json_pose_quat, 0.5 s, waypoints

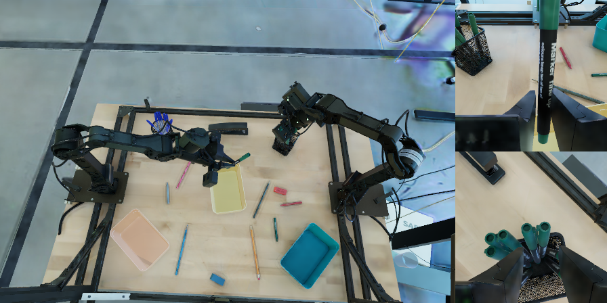R 234 -217 165, 34 22 -92, 69 -72 8, 26. L 56 -8 178, 0 -86 -51, -100 0 0, 11. Camera -298 -6 1039, 42 1 -91, 5 -100 1
{"right": {"position": [0.234, -0.217, 0.165], "rotation": [0.038, -0.905, -0.372, -0.201], "gripper": 0.026}, "left": {"position": [0.056, -0.008, 0.178], "rotation": [0.351, 0.612, -0.616, 0.351], "gripper": 0.011}}

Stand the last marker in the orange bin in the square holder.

{"right": {"position": [0.145, -0.125, 0.217], "rotation": [0.224, -0.764, -0.523, -0.306], "gripper": 0.027}, "left": {"rotation": [0.349, 0.613, -0.615, 0.352], "gripper": 0.000}}
